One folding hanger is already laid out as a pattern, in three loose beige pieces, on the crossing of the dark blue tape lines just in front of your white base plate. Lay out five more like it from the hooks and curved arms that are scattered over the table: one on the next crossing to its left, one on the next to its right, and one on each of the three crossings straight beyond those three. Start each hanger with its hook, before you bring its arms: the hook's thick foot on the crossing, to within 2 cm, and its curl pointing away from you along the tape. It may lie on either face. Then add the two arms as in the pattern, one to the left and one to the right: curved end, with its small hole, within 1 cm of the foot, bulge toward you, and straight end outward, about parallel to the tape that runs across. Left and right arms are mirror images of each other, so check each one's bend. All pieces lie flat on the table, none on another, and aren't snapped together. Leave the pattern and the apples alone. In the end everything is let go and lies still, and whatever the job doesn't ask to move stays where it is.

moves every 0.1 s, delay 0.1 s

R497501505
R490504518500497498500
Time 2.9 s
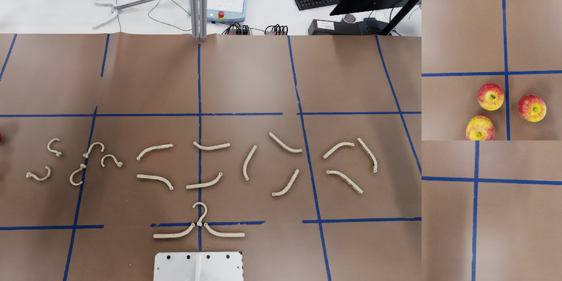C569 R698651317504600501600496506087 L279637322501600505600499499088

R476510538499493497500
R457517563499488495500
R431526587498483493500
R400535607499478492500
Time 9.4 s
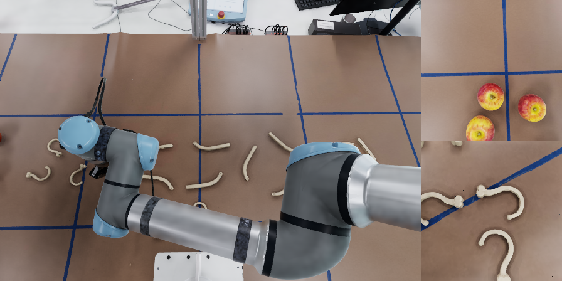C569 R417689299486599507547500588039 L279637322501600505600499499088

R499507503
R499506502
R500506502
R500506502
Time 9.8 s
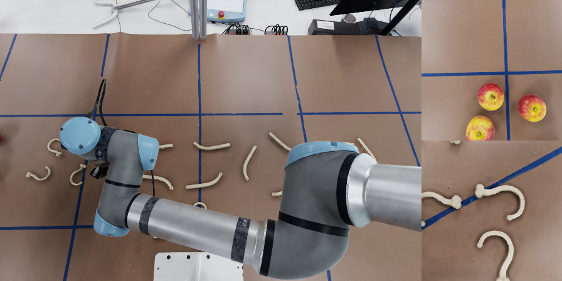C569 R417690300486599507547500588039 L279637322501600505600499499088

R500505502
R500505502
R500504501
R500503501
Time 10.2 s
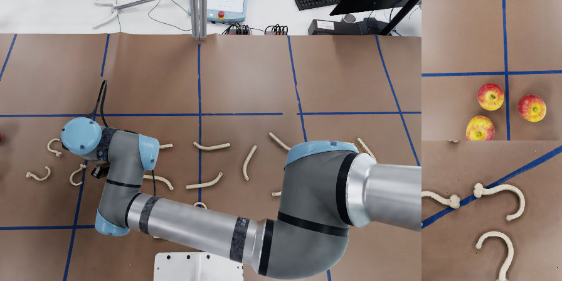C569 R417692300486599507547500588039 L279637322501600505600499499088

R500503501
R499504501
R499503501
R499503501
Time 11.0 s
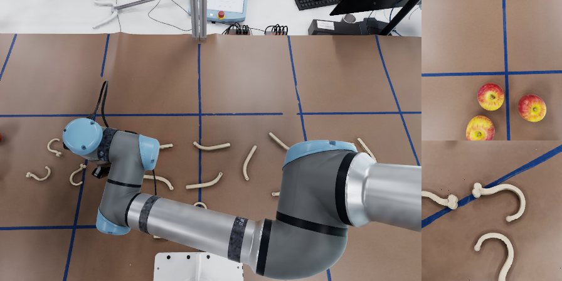C569 R416693300486599507547500588039 L279637322501600505600499499088

R500504501
R499504501
R499504500
R499504500
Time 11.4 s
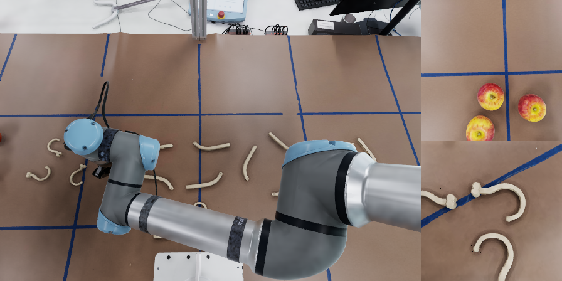C569 R416694301486599507547500588039 L279637322501600505600499499088

R500503500
hold
hold
hold
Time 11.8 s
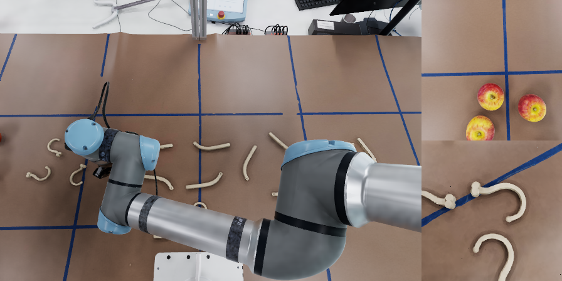C569 R416695301486599507547500588039 L279637322501600505600499499088

hold
R499504500
R499508500
R499510500
R499511500
R499509500
R499506500
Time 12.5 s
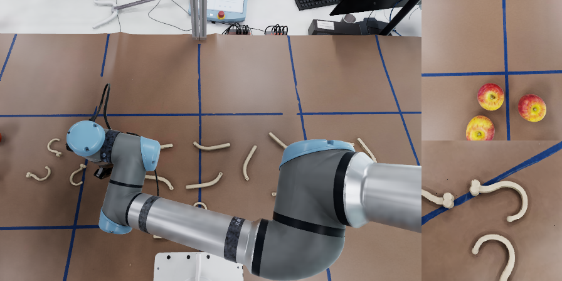C569 R416697301486599507547500588039 L279637322501600505600499499088

R499504500500501500461
R500503500500501500461
R500502500500501500461
hold
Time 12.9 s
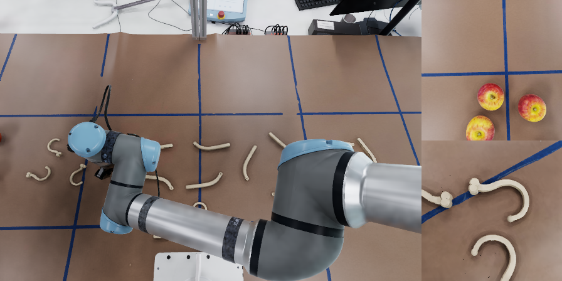C569 R416699301486599507547500588039 L279637322501600505600499499088

R500485500500500500474
R500469500500500500483
R519458494500501500483
R540453489500502500483
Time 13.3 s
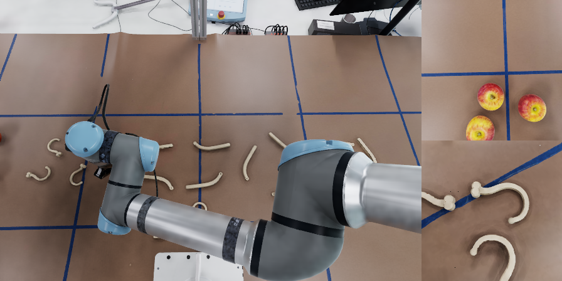C569 R415696300486599507548500588017 L279637322501600505600499499088

R559451486500503500490
R571450481500504500490
R560461485500504500490
R563461484500504500490
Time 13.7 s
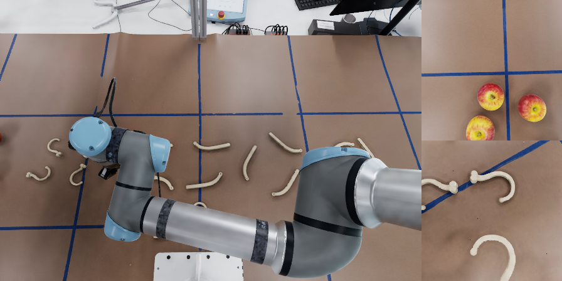C569 R426685297486599507549501587017 L279637322501600505600499499088

R565461483500505500490
R571457482500505500490
R577454480500506500490
R561463485500505499490
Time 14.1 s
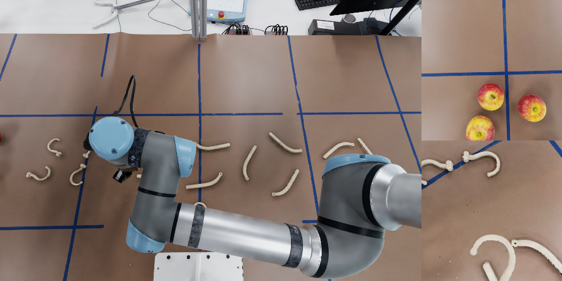C569 R441675293486599508552501585017 L279637322501600505600499499088

R563462484500505499490
R565461484500505499490
R557471486500505500490
R550481488500506500490
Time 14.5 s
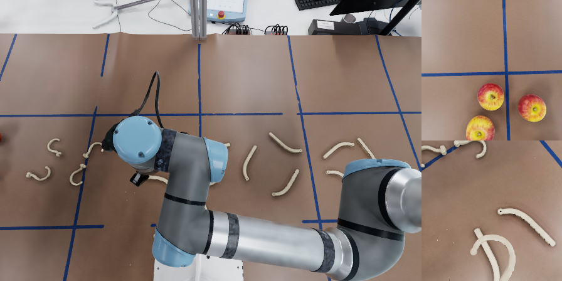C569 R456666289487599508556501583017 L279637322501600505600499499088

R540491491500506500490
R533498492501506500490
R529502493501506500490
R527504493500506500490
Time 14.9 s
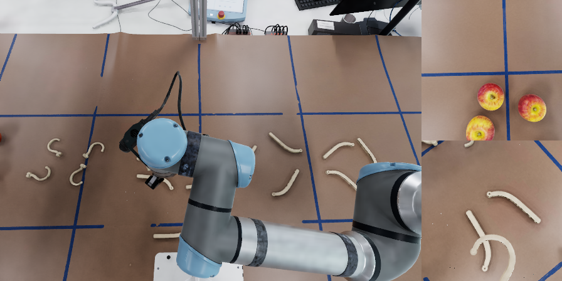C569 R466663287487599509560501580017 L279637322501600505600499499088

R526505493500506500490
R526505493500506500490
R526506493500507500490
R525506493500507500490
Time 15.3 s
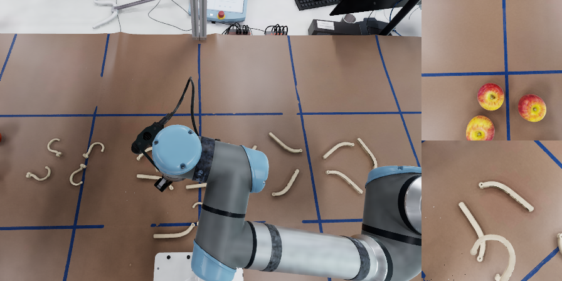C569 R472664286487599510564501577017 L279637322501600505600499499088

R525506493500507499490
R525506493500506499490
R525505493500506499490
R526506493500506500490
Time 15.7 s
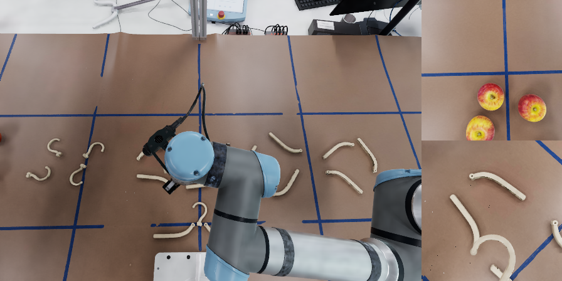C569 R478665284488599511568500573017 L279637322501600505600499499088

R526505493500506500490
R525505493500506500490
R525505493500506500490
R525505493500506500490
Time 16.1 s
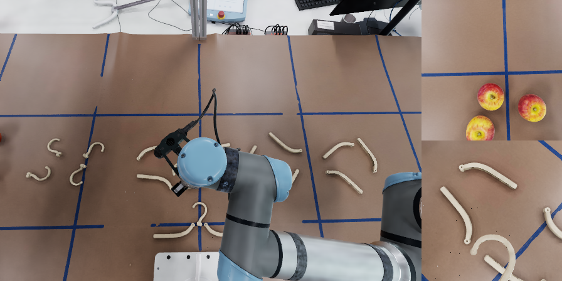C569 R483667283489599511572500570017 L279637322501600505600499499088

R525505493500506500490
R525505493500506500490
R525505493500506500490
R525506492500506500490
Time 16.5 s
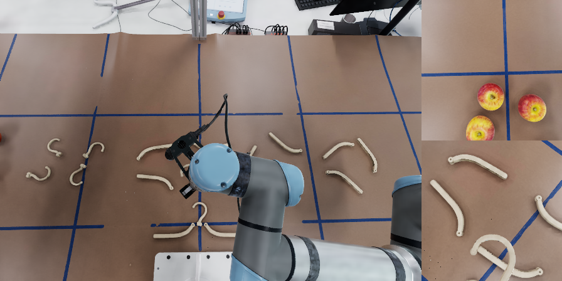C569 R489668281490599512575500566017 L279637322501600505600499499088

R525506492500506500490
R525505493500506500490
R525505493500506500490
R525505493500506500490
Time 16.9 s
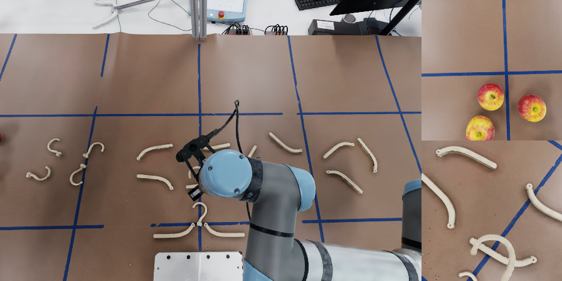C569 R494670280490599512578500562017 L279637322501600505600499499088

R525505493500506500490
R525505493500507500490
R525505493500507500490
R525505493500507500490
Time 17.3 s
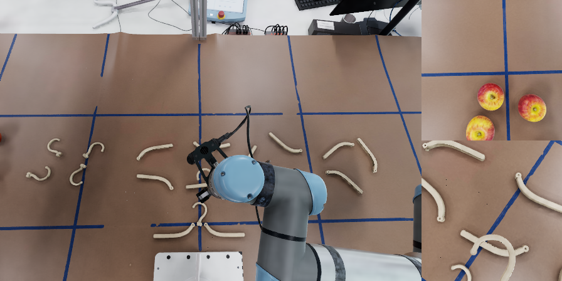C569 R500671278491599513582500558017 L279637322501600505600499499088

R525505493500506500490
R524505493500506500490
R524505493500506500490
R524505493500506500490
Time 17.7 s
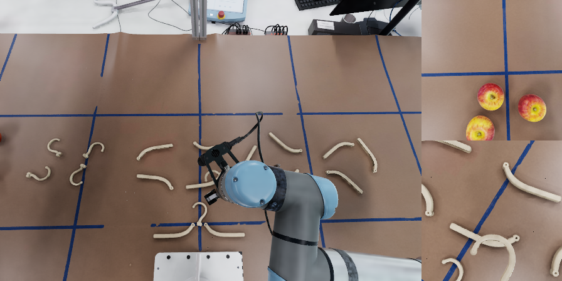C569 R506673277492599513585500553017 L279637322501600505600499499088

R524505493500506500490
R525505493500506500490
R525504493500506500490
R525504493500506500490
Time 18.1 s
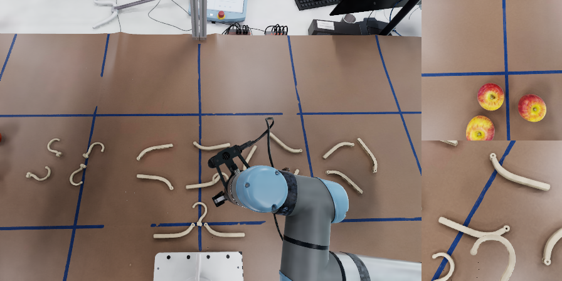C569 R511674275492599514587500549017 L279637322501600505600499499088

R525504493500506500490
R524504493500506500490
R524505493500506500490
R524505493500506500490
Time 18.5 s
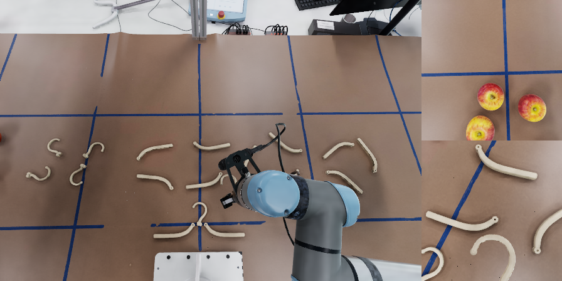C569 R517675274493599514590500544017 L279637322501600505600499499088

R525505493500506500490
R525505493500506500490
R525504493500506500490
R524504493500506500490
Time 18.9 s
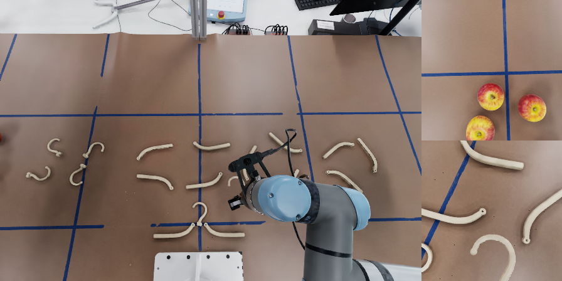C569 R523677272494599514592500540017 L279637322501600505600499499088

R524504493500506500490
R524504493500506500490
R524504493500506500490
R525504493500507500490
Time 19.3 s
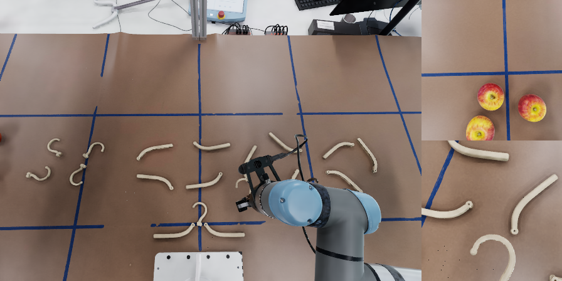C569 R528678271495599514594500535017 L279637322501600505600499499088

R525505493500507500490
R524505493500506500490
R524505493500506500490
R524504493500506500490
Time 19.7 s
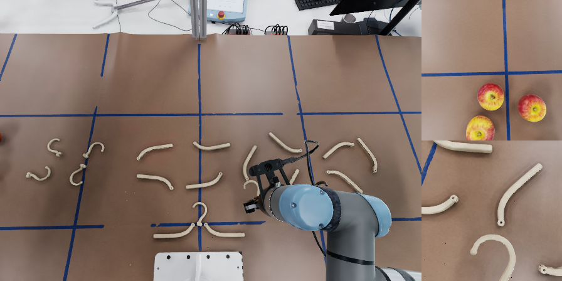C569 R534680269495599515595500530017 L279637322501600505600499499088

R524504493500506500490
R524504493500506500490
R524504493500506500490
R525504493500506500490
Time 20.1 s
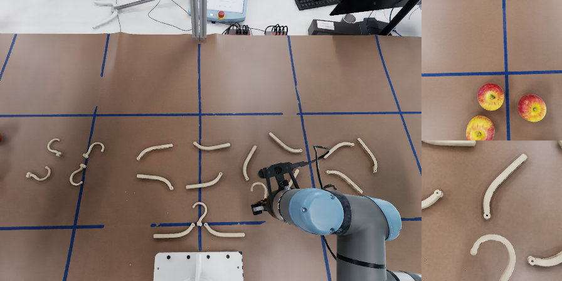C569 R539681268496599515597500525017 L279637322501600505600499499088

R525504493500506500490
R525504493500506500490
R524504493500506500490
R524504493500506500490
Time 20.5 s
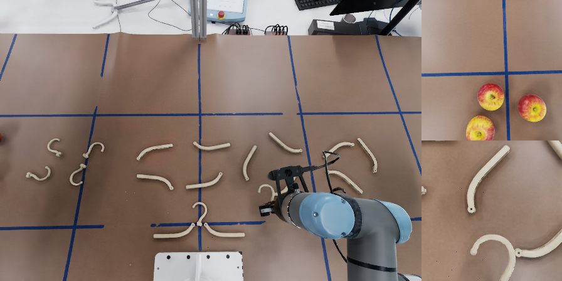C569 R545683266497599515598500520017 L279637322501600505600499499088

R524504493500506500490
R524504493500506500490
R524505493500507500490
R524505493500507500490
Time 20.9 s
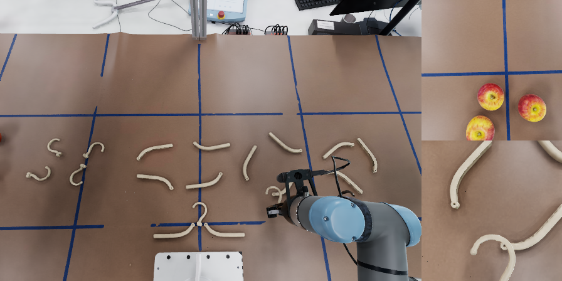C569 R550684265498599515599500516017 L279637322501600505600499499088

R525505493500507500490
R525504493500506500490
R525504493500506500490
R524504493500506500490
